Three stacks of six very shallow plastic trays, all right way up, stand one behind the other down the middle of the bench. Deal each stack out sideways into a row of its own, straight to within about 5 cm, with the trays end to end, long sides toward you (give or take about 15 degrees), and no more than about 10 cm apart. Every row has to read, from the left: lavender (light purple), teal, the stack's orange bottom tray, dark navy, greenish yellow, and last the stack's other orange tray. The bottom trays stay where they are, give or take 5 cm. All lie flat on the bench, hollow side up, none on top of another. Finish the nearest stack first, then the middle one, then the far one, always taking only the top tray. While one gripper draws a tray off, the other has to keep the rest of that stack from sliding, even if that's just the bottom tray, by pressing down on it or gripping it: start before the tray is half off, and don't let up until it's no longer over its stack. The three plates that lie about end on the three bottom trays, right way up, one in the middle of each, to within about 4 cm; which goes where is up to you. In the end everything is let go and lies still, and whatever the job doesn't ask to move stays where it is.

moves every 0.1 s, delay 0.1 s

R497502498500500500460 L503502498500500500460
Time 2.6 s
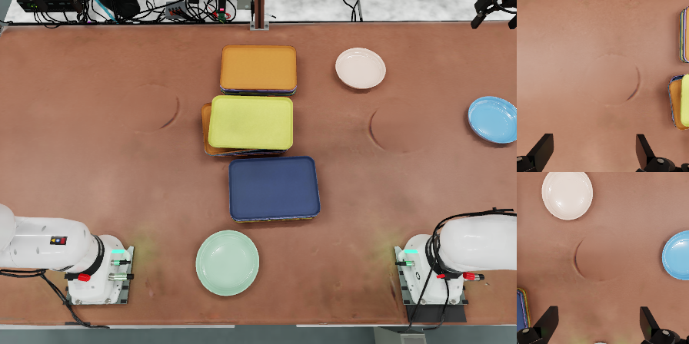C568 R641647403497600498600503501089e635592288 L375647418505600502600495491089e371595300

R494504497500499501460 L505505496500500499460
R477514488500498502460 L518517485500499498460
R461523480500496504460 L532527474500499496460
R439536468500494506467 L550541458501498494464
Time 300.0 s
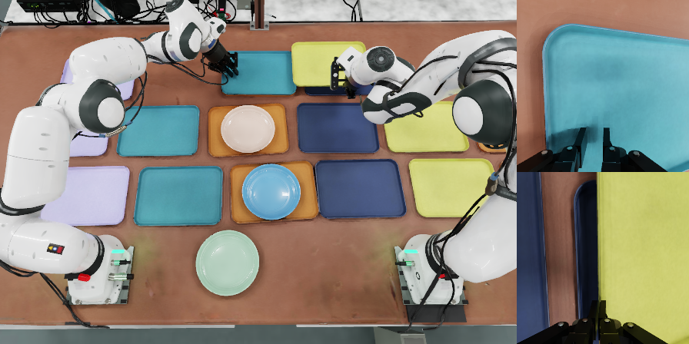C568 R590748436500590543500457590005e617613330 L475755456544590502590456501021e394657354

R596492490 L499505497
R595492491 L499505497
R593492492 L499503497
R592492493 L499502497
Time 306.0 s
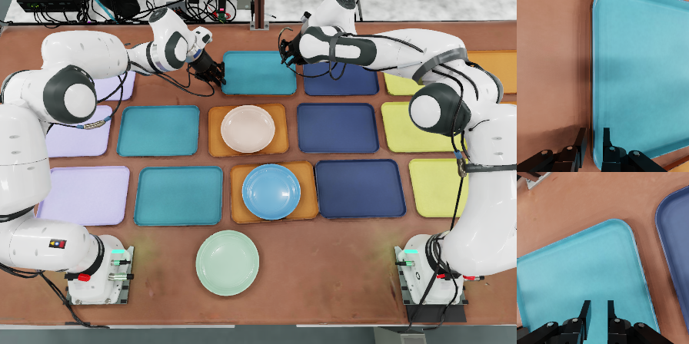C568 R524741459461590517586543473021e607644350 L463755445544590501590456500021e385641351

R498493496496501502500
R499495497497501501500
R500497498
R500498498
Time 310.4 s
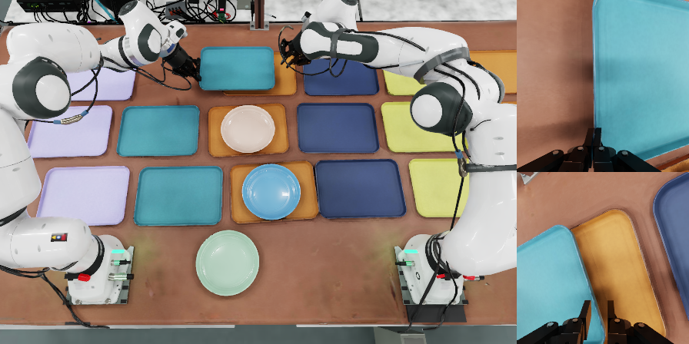C568 R524741457459590513585543470021e608644350 L440750447542591501591458502003e375633348

R498545506 L503490490
R497542507 L506491492
R496535508 L505491494
R495523509 L502492496
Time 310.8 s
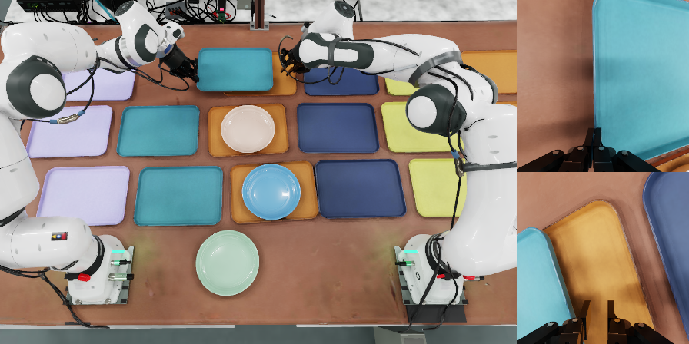C568 R524751455460591512585542469021e607648351 L439749445542591501591458502003e374631347

R494514511 L499494498
R494508511 L498497499
R494507512
R494508511
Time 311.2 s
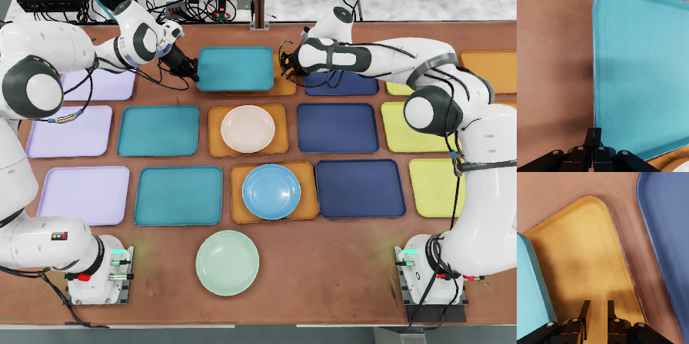C568 R525755455460591512585542469021e607650352 L439747444543590501590457501003e374629346

R494509511 L501502501
R494510511 L502501502
R494510511 L502501502
R494510511 L502501502
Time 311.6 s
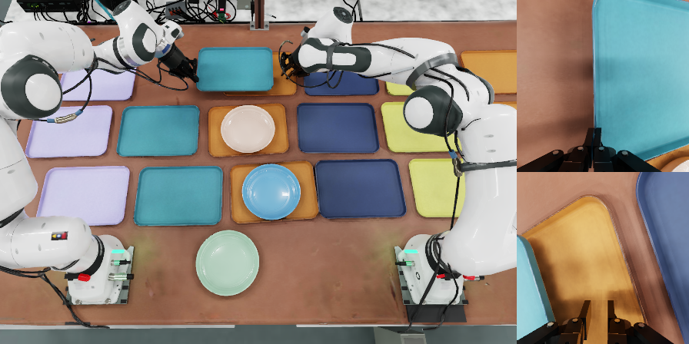C568 R525755455460591512585542469021e607650352 L439747443544590500590456501003e373629346

R494510511 L501501502
R494510511 L501501502
R493509511503500501500 L501502502
R493505511503500501500 L501502501
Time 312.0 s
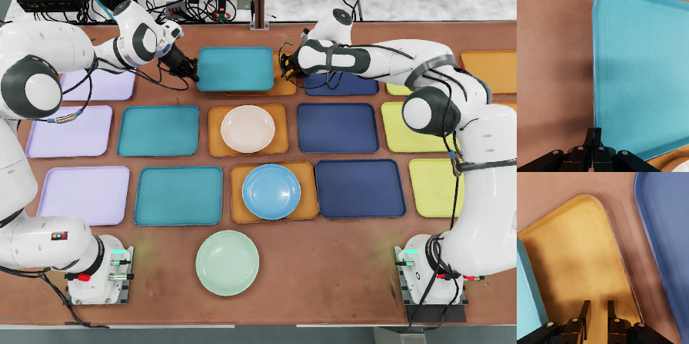C568 R525757455460591512585542469021e607652352 L439747444544590501590456501003e373629346

R494505510 L501502501
R494505509 L501502501
R494505509 L501502501
R494505509 L501502501
R494505509 L501502501
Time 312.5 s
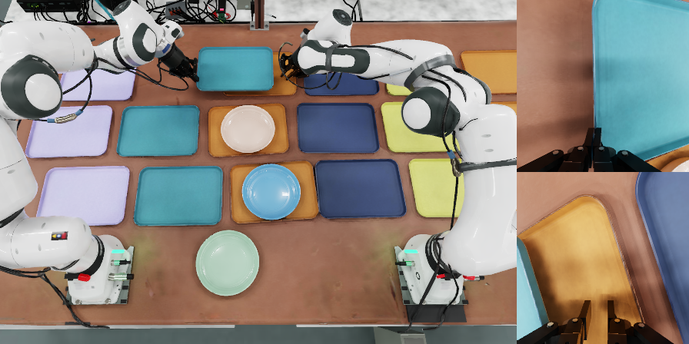C568 R524757456459591513585542470021e607652352 L439747444544590501590456501003e373629346

R495505508 L501502501
R497505506
R498505504
R499505503
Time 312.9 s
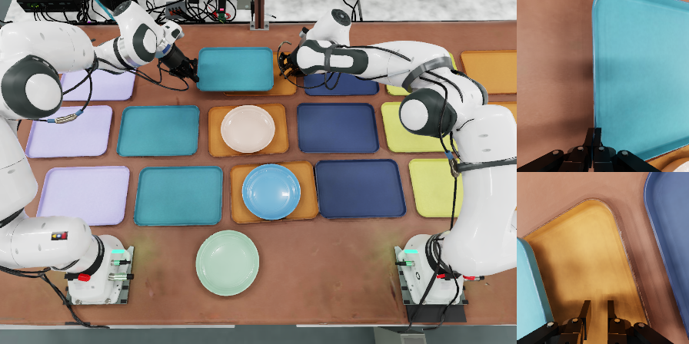C568 R523757457459590514585544470021e606654353 L439747444544590501590456501003e373629346

R500505502
R501505501 L500499502
R501505500 L500499502
R502505500 L500499502
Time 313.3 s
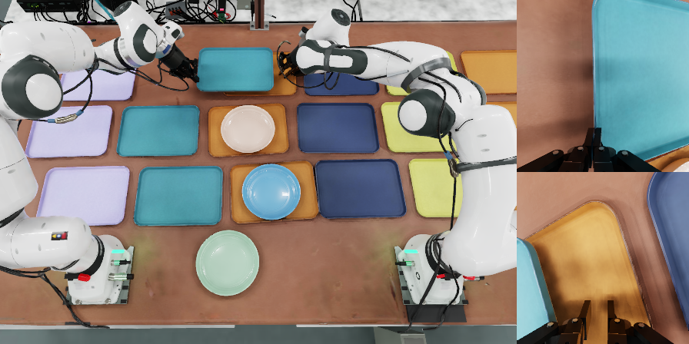C568 R523757458459590514585544470021e606655353 L439747444544590501590456501003e373629346

R502505500 L500499502
R502505500
R502505500
R502505499
R502505499
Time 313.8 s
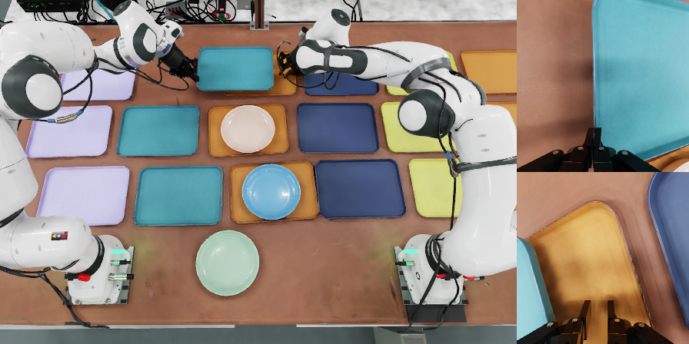C568 R523757458458590515585544470021e606655353 L440747444544590501590456501003e373629346

R502505499
R502505499
R502505499
R502505499
R502505499
R502505499 L496500499
R502505499 L492500499
R502505499 L473500499
R502505499 L454499499
R502505499 L428499497
R502505499 L410498494
R502505499 L399497490
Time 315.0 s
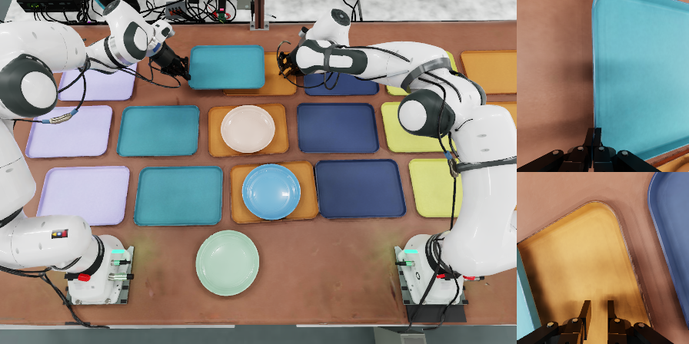C568 R523757458458590515585544470021e606655353 L424749447544590502590456501003e367629346

R502505499 L397494486498500500496
R502505499 L404496483
R502505499 L412498483
R502505499 L434504483
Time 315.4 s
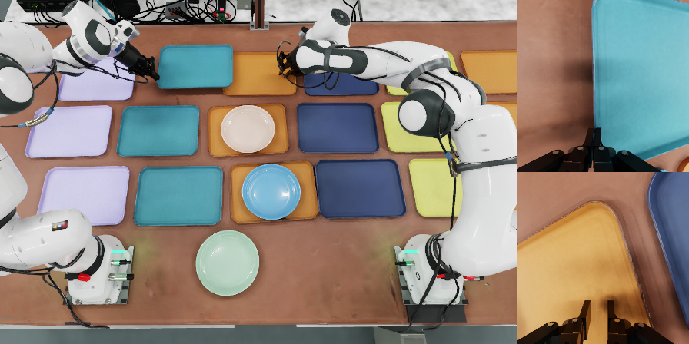C568 R523757458458590515585544470021e606655353 L392750448544590502590456503003e356629345

R502505499 L454509484
R502505499 L477509486
R502505499 L493508488
R502504499 L501509490
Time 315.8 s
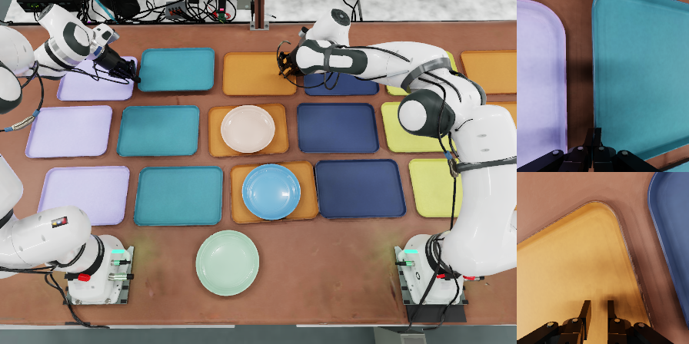C568 R523757458458590515585544470021e606655353 L380753446544590502590456503003e351629344

R502502499 L502509491
R502491499 L501509492
R502480499 L500508493
R502469499 L499505494
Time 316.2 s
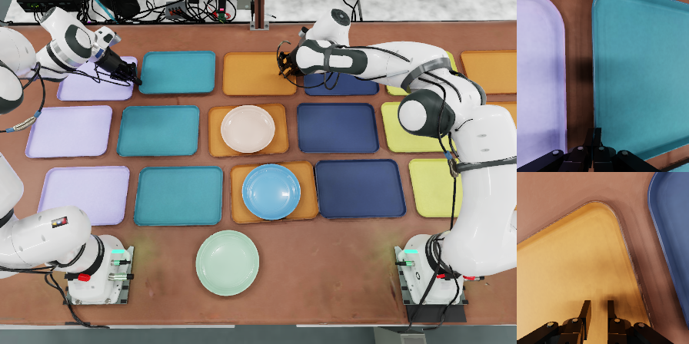C568 R523757458458590515585544470021e606654353 L381755445544590501590456503003e351630344

R502459499 L498503495
R502459496499500499508 L498502496
R502465491498499499508 L498502496
R501474473497497499508 L498502496501501501514
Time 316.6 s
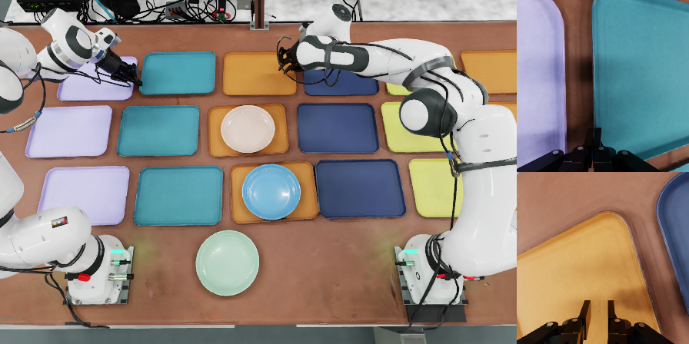C568 R522752460458589517585545472025e606653352 L381755445544590500590456503003e351631344

R500481457497495499500 L498502496501501501513
R497484430497492499500 L498502496501500501513
R497483410497489500500 L498501496
R499481393497487500500 L498500496
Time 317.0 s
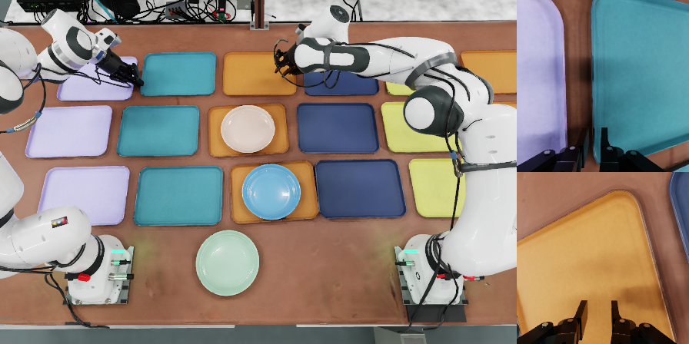C568 R518751452457589514586545476029e606647350 L381756445544590501590456502017e351631344

R503480384497486499500 L499499496
R507480380498486499500 L495490497
R510481379498486499500 L492483498
R511483380498486499500 L488473498500500500505
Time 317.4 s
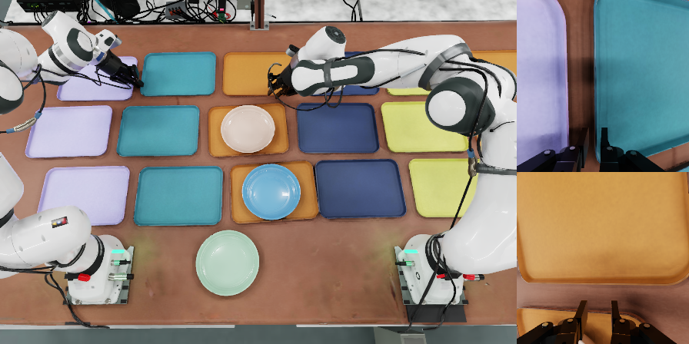C568 R510749420454588506588547490029e610631344 L380756445544590502590456502017e351630344

R513485382499486498500 L486467496499501500505
R514487384499486498500 L488471493498501500505
R514488386500487498500 L492478492
R515489388500487498500e508455457 L495476487498501501540
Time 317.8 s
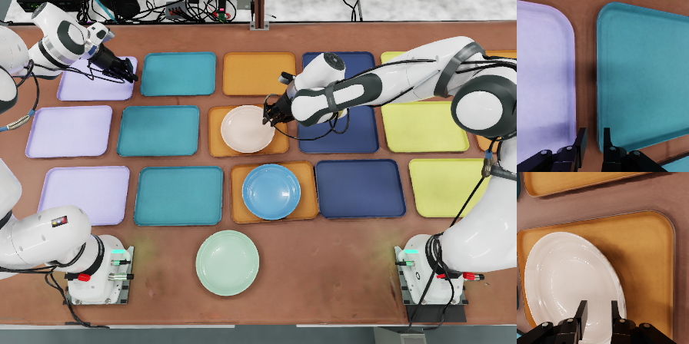C568 R506748392452588498588548502029e612622338 L377749446543590503590457502022e351626341

R516490390501487497500 L498471482498501503540
R517491393501487496500 L497448470497501506540
R517492395502487496500 L495426460497500509540
R517494397502487496500 L492407451497499513540
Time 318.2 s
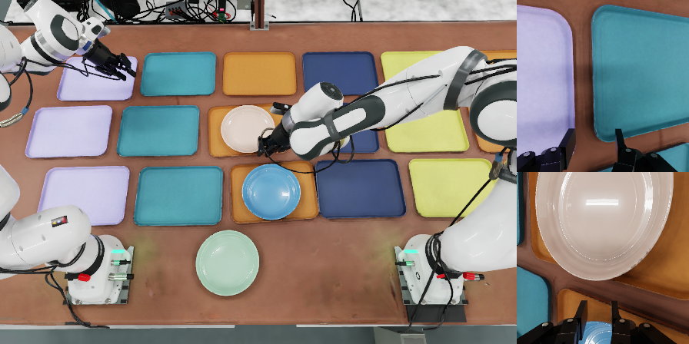C568 R500746356451586488585550516029e611615331 L376738442541591503591459500058e354618334

R518495398502487496500 L489396445497498516530
R518497400503487496500 L487394441497498518518
R518499402504487496500 L485397440496499519507
R517500404504487496500 L484401441496498519500
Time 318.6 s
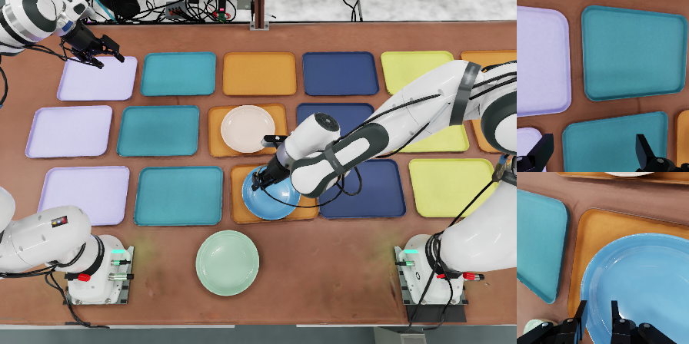C568 R497744329452585481581552527029e609612326 L375710431532595503595468500088e361604318

R517501405504487496500 L483404444497498519500
R517501415505489495500 L483406447497498519500
R518502425505491495500 L482406449498498519500
R520502450505495495500 L483414455498497518500
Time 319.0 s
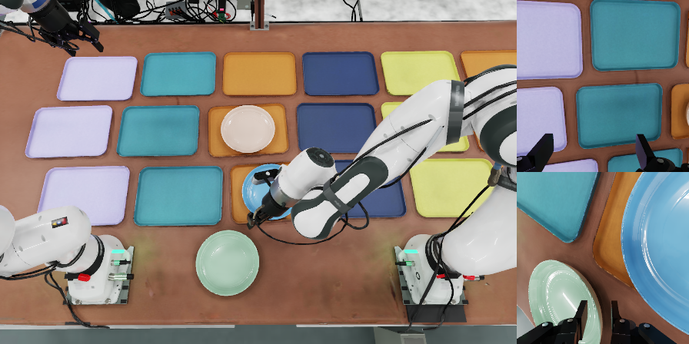C568 R493744295454585472574553541029e603611321 L373676413516599501599484499088e370594295

R522502471505498495500 L483420462498497517500
R525502493505501495500 L484442475498496514500
R526502505505502495500 L485462486498496511500
R526503509505503495500 L486481495498496508500
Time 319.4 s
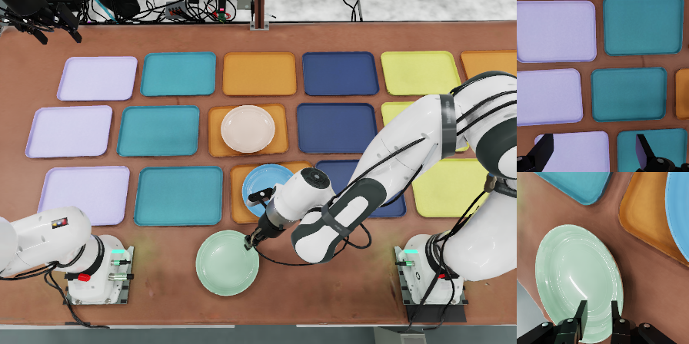C568 R492744286456585470572553545029e599610317 L372657404506600502600494499088e375592284

R526503509505503495500 L487492500497497506500
R526503509505503495500 L488496502497497505500
R526503509505503495500 L488496502497497505500
R524501508505502496500 L489496502497497505500
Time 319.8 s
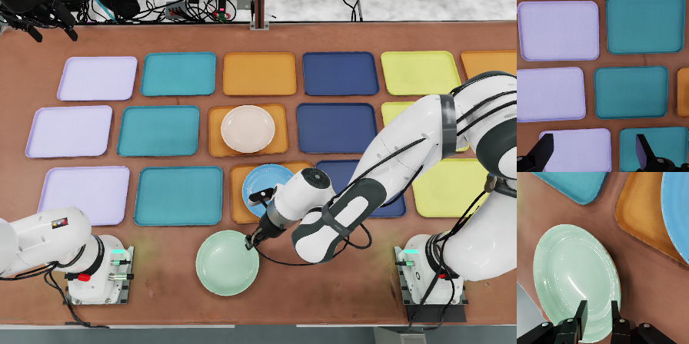C568 R493745286456585471573553544029e599610317 L372655402505600502600495499088e375592282

R517498509505502497500 L489496502497497505500
R510494509505501499500 L491496504498497504500
R502493508504501500500 L495497505499498503500
R498493506 L497499505
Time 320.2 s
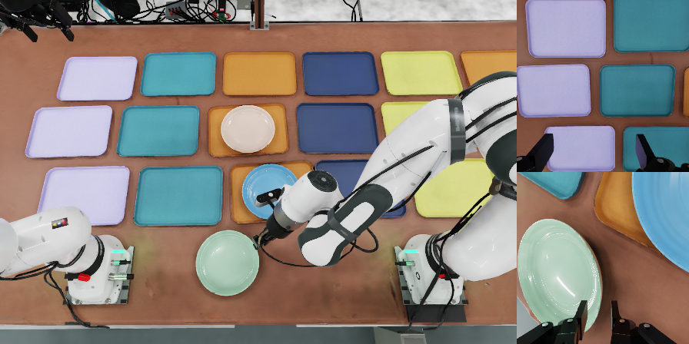C568 R499746287459588475576548544029e600607313 L369654402500600501600500501088e375592283

R497496502 L499500503
R497499498
R497501496
R498501496
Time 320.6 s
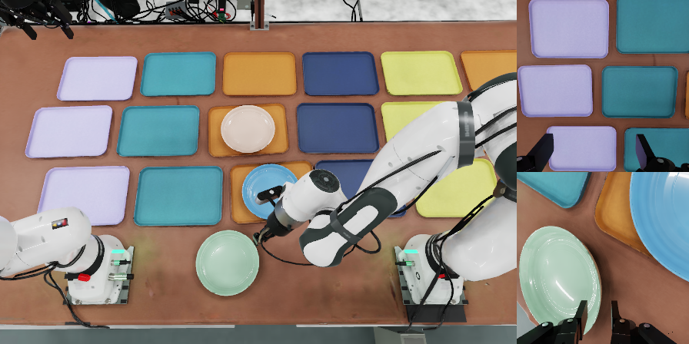C568 R499744289458588477576548545029e601605311 L369654403500600500600500502088e374592285

R498501496
R498501496
R498502497
R498502498
R498502498
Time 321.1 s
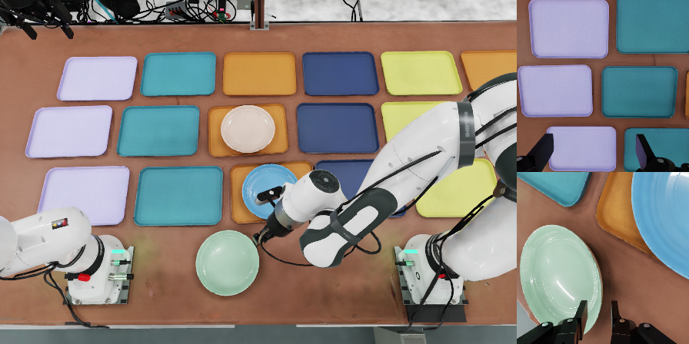C568 R499744288459588477576548545029e601605311 L369654403500600500600500502088e374592285

R498502498
R498502499
R497501499
R497501500
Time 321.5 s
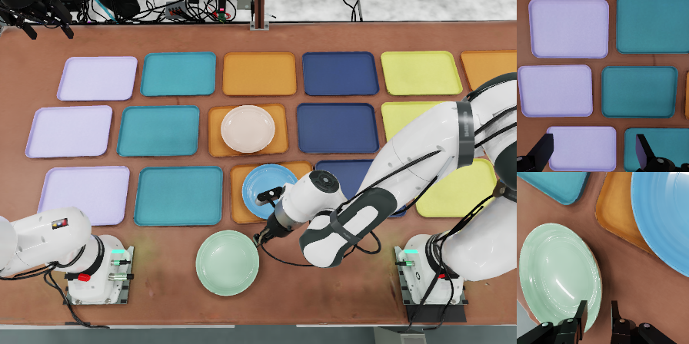C568 R499745288459588476576548545029e601605311 L369654403500600500600500502088e374592285

R497500501
R497499501
R497499502
R498499502
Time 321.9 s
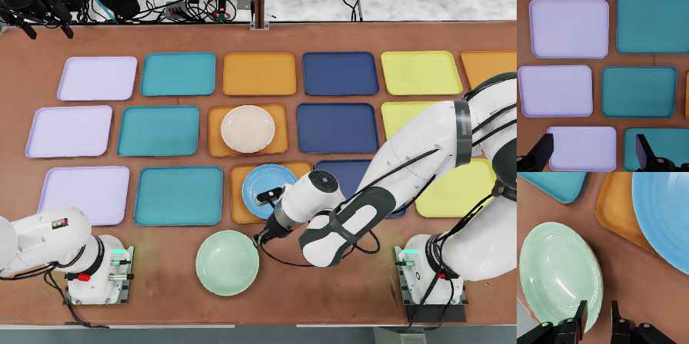C568 R499745287459588475576548544029e601606312 L369654403500600500600500502088e374592285

hold
R500502501 L500502499
R500503501 L500502499
R497509500 L500502499
R494514498
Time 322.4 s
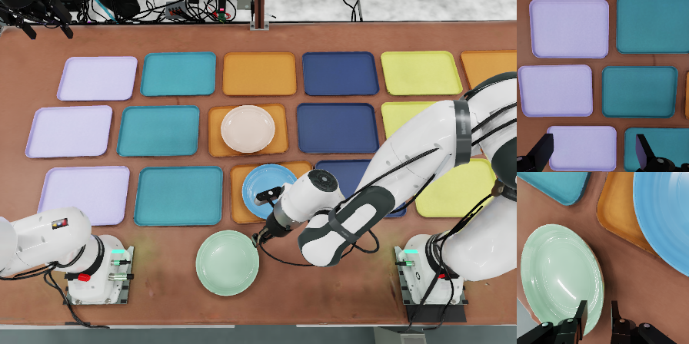C568 R498745288459588475576548543029e600607312 L369654403500600500600500502088e375592284

R490520496
R486524494
R486522495
R487518495501498502500
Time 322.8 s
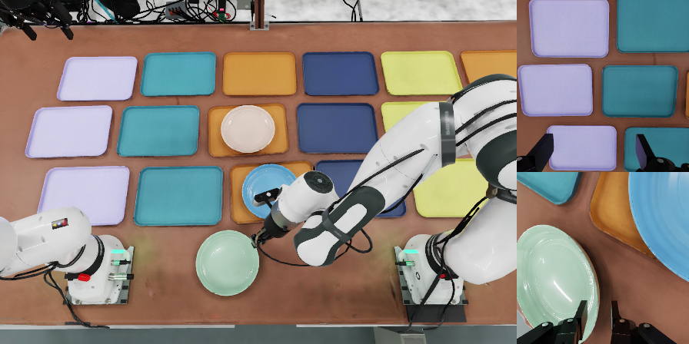C568 R497750288460588475577548543029e597609313 L369654403500600500600500502088e375592284

R490511497502498502500
R493506499502498502500
R495502500503499502500
R496500501503499502500
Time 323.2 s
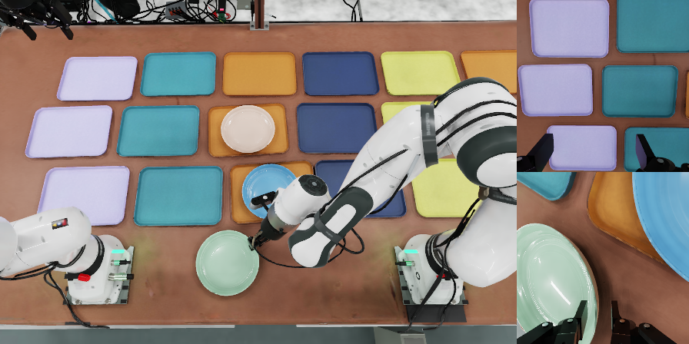C568 R495754287460588474577548543029e593613315 L369654403500600500600500502088e375592284

R497499500503499502470
R497499500503498502470
R498500499502498501471
R499500500501499501488
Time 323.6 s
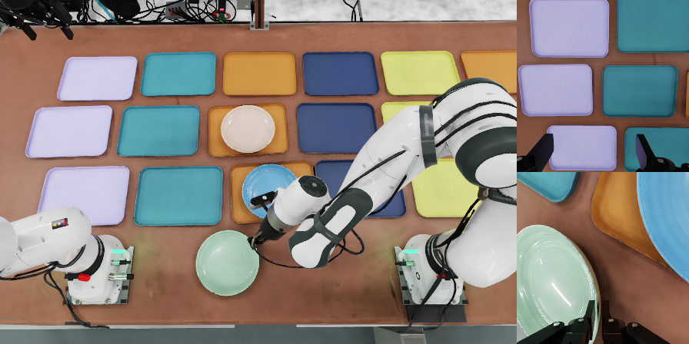C568 R494753286459587475575548544005e592613315 L369654403500600500600500502088e375592284

R500500501501500500495
R500500501500500500495
R501500500500501500495
hold
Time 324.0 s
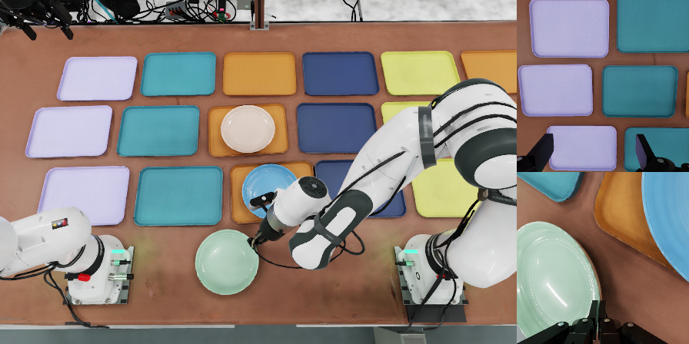C568 R494754287458587475575548545004e592613315 L369654403500600500600500502088e375592284

hold
hold
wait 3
R501500499
R501501499
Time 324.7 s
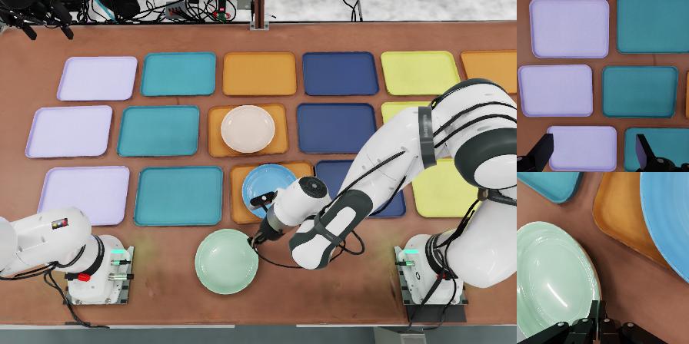C568 R494754287458587475575548544004e592613315 L369654403500600500600500502088e375592284

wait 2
R501496499
R501491499
R501482499
R501474500
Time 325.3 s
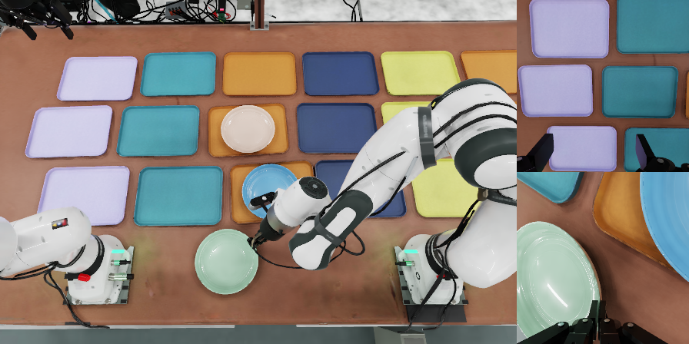C568 R494753286458587475575549544004e592613315 L369654403500600500600500502088e375592284

R502474502
R505477506
R508483507
R510488506501499497495
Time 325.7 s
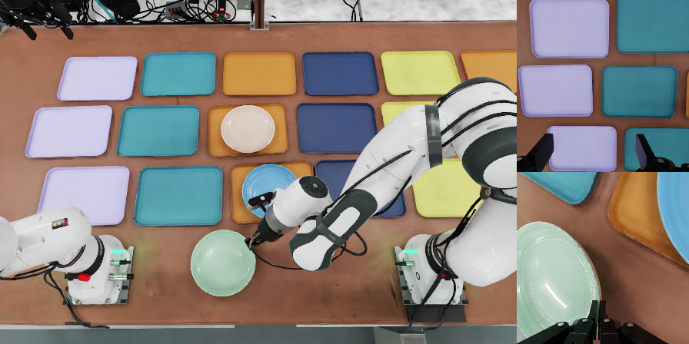C568 R492749286456586475574551544004e594611314 L369654403500600500600500502088e375592284

R510490505501499497495
R509491504501499497495
R509491504
R508491504
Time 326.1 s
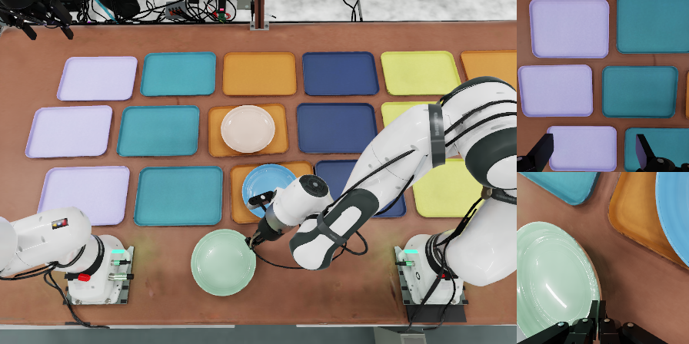C568 R492748286457586474575550544004e595611314 L369654403500600500600500502088e375592284

R507491505
R505492505
R503495503
R501498501
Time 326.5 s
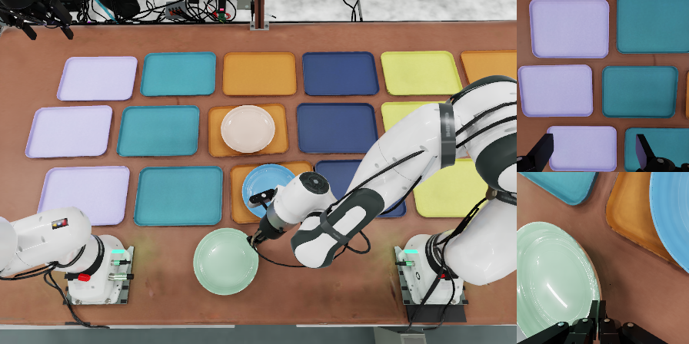C568 R494746287459588475575548545004e597608312 L369654403500600500600500502088e375592284

hold
R498502499
R497502499
R497502499
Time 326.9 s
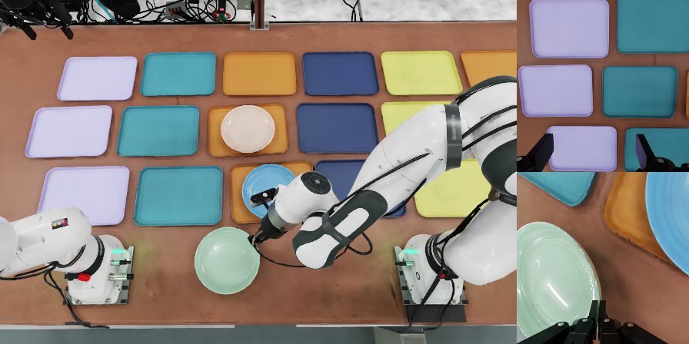C568 R495746287459588476576548545004e598607311 L369654403500600500600500502088e375592284

R497496502
R498490506499501501495
R501480525500505501495
R504473544500508501495
R510477570501512500495
R515485587501514499495
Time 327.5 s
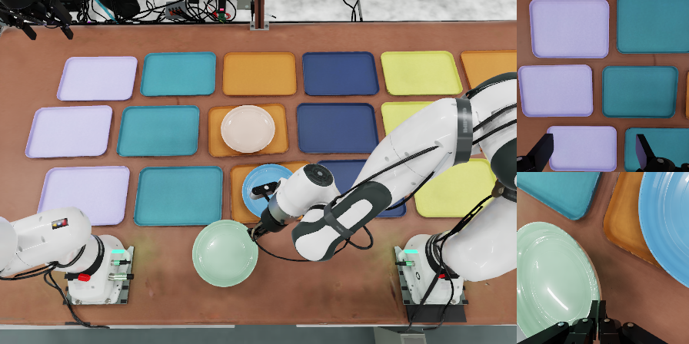C568 R495740296456587477578549538004e603605312 L369654403500600500600500502088e375592284

R518493596502516499495
R517497596501516500495
R513498596501516501495
R510497597500516501495
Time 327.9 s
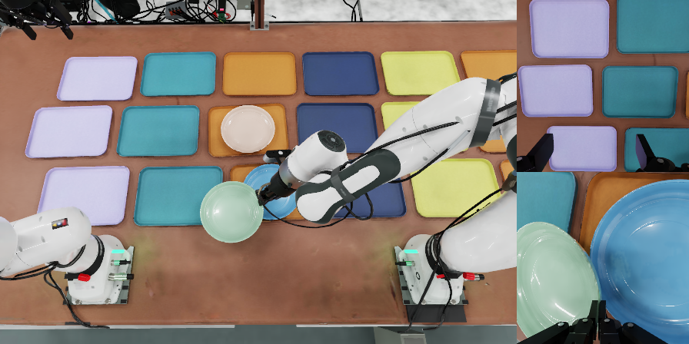C568 R502739326454588487585548523004e610604315 L369654403500600500600500502088e375592284

R507496598500516501495
R505497598500516501495
R505498598499516502495
R504500597499516502495
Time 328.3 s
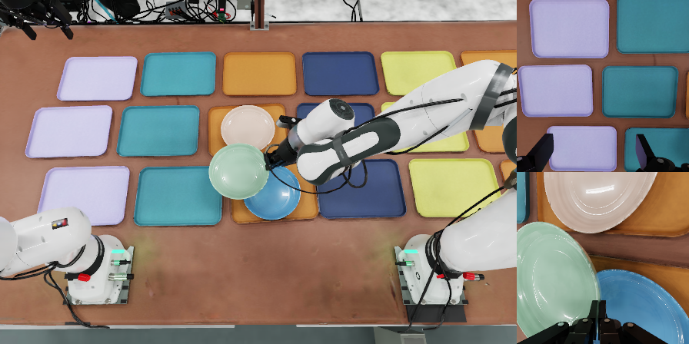C568 R507738356453588497588547508004e613605318 L369654403500600500600500502088e375592284

R503503597498517502495
R502507597498517502495
R501511598498517501495
R500514599499516501495
